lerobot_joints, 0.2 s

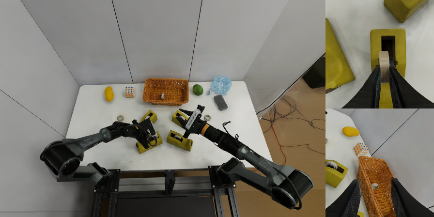R joints 35 54 -18 -32 -24 -15, 234 -86 274, 69 70 -19, 62 -42 67, 35. L joints -40 81 -34 -23 25 42, 199 80 120, 21 -41 -89, -90 -42 -2, 10. Camera -154 -1 974, 52 0 -86, -4 -100 -2
{"right_j1.pos": 35.0, "right_j2.pos": 54.0, "right_j3.pos": -18.4, "right_j4.pos": -32.4, "right_j5.pos": -23.9, "right_j6.pos": -15.4, "right_grip.pos": 35, "left_j1.pos": -39.9, "left_j2.pos": 81.1, "left_j3.pos": -34.5, "left_j4.pos": -23.3, "left_j5.pos": 25.0, "left_j6.pos": 42.0, "left_grip.pos": 10}

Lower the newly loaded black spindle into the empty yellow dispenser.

{"right_j1.pos": 34.5, "right_j2.pos": 53.8, "right_j3.pos": -18.4, "right_j4.pos": -33.6, "right_j5.pos": -23.5, "right_j6.pos": -13.9, "right_grip.pos": 34, "left_j1.pos": -40.3, "left_j2.pos": 81.3, "left_j3.pos": -34.5, "left_j4.pos": -23.8, "left_j5.pos": 25.0, "left_j6.pos": 42.3, "left_grip.pos": 0}
